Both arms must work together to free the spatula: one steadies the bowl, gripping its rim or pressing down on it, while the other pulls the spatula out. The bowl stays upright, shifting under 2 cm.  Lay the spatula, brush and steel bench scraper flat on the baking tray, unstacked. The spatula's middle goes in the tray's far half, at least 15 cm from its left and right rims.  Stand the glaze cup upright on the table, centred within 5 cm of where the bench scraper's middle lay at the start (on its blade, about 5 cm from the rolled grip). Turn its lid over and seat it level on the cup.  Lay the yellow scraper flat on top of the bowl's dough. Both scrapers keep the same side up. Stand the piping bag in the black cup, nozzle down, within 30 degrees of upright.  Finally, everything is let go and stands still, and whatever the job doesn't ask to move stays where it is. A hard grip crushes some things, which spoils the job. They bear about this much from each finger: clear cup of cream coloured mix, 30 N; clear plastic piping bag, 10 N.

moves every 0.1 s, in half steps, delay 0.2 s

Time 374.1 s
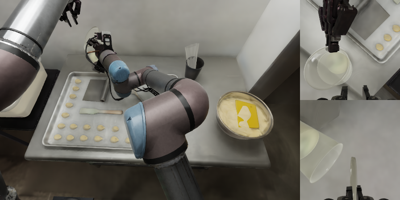C558 R427633424447516583450415484008 L409613426493599511421501439025

R500502502466510551492
R500504502483506527492
R500504502492502513492
R500504502497502506492
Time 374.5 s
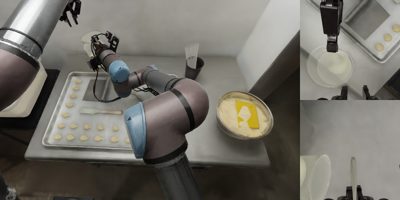C558 R427633423447516583487401511008 L409613427493599511421501439025

R500506500
R500504500
hold
hold
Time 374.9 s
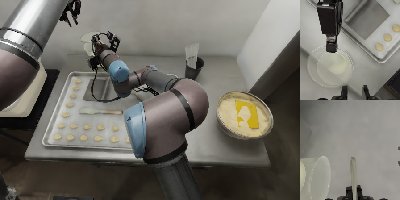C558 R427633424447516583492401513008 L409613426493599511421501439025

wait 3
R497508506
R494518509
R492526513
R489532516
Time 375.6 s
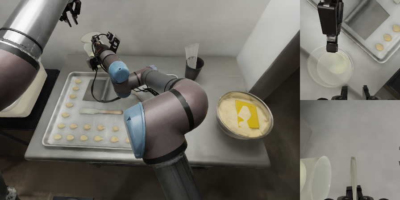C558 R427633424447515583492401513008 L409613426493599511421501439025

R489534516
R489536518
R489536518
R489538518
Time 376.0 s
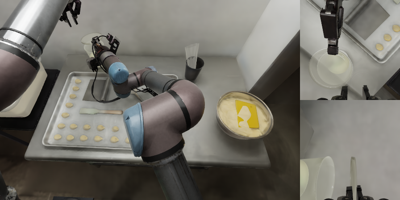C558 R426637426447515583491401513008 L409613426493599511421501439025

R489536516
R489534514
R492532511
R495528507
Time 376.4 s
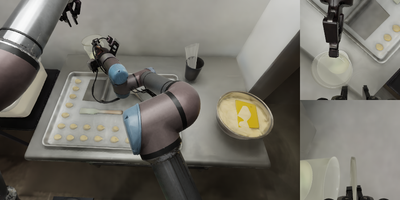C558 R425641428447515583492401513008 L409613426493599511421501439025

R497526504
R500524502
R500518500
R500512500
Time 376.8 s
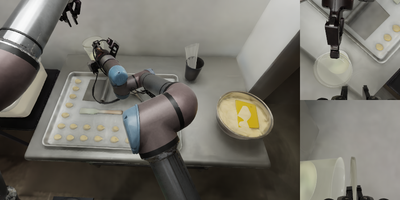C558 R424645429447515583491401513008 L409613426493599511421501439025

R500506500498500500514
R500504500498500500507
R500502500500500500507
R500500500500500500508
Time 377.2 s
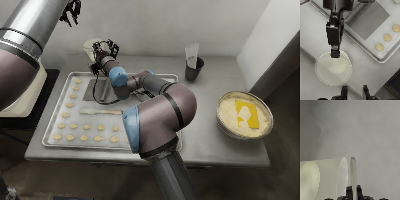C558 R424646429447516583491401513008 L409613426493599511421501439025

hold
hold
hold
hold
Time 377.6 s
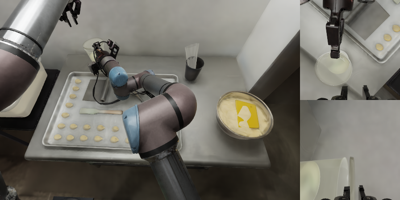C558 R424647429447516583491401513015 L409613426493599511421501439025

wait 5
R500502500487500492500
R500504500474500485500
R500504498462500477500
R503500496454500471500
R508500487462500475500
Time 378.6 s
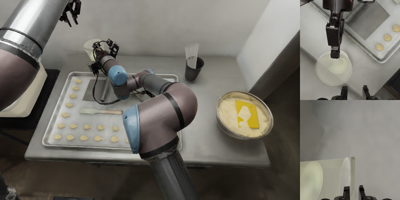C558 R424648429448521583489402518015 L409613426493599511421501439025

R514498478471498480500
R520496469482498489500
R523492464491500494500
R520492471
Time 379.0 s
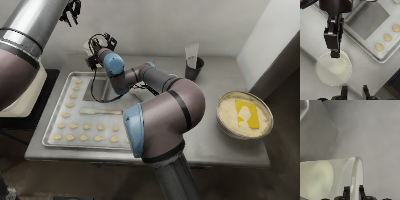C558 R424648428451539578479408533015 L409613426493599511421501439025

R528476458498500500511
R536460448500500500511
R544446435500500500520
R550436426500500500520
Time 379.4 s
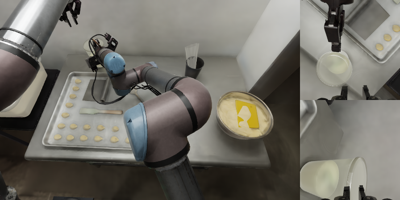C558 R427647423451543576477409536015 L409613426493599511421501439025

R539448442500500500511
R528462458500500500509
R516476477
R510486488
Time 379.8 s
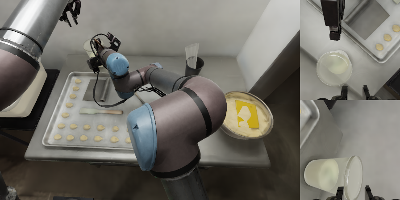C558 R432641416451543576477410536035 L409613426493599511421501439025

R505490495
R504492499
R502494500
R502496500
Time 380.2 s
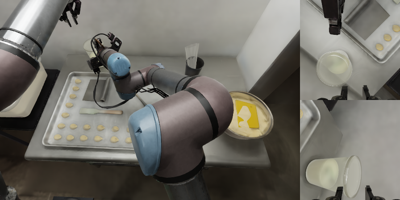C558 R433639413451543576477410536035 L409613426493599511421501439025

hold
hold
hold
hold
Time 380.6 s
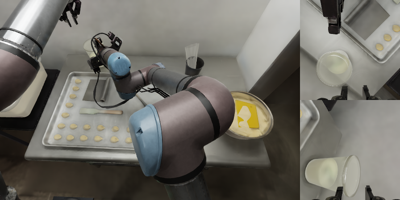C558 R434638413451543576477409536035 L409613426493599511421501439025

hold
hold
hold
hold
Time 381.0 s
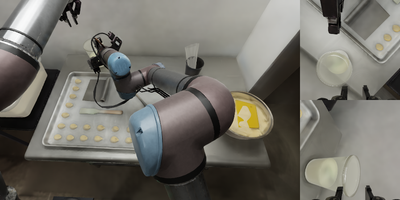C558 R434638413451543576477409536035 L409613426493599511421501439025

hold
hold
hold
hold
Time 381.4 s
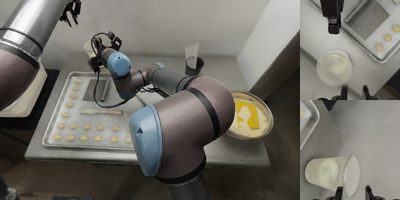C558 R434638413451543576477409536035 L409613426493599511421501439025

hold
hold
hold
hold
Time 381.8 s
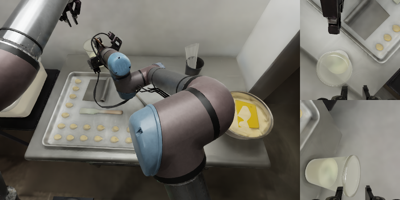C558 R434639414451543576477410536035 L409613426493599511421501439025

done
